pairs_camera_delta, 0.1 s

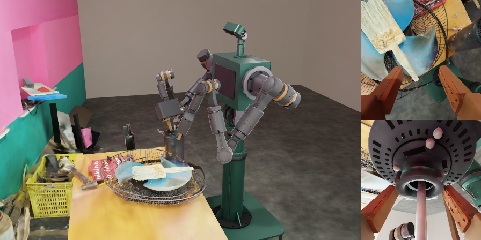R -33 37 1976, 31 95 1, 70 -24 68, 46. L 1 69 1681, -33 73 59, 29 -52 80, 36. Camera 911, 0 -94 -34

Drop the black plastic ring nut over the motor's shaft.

R: position x=+0 y=+3 z=+2 rotation rx=+0.1 ry=-0.2 rz=+0.0 grip=-20 | L: position x=+0 y=+0 z=+0 grip=-1
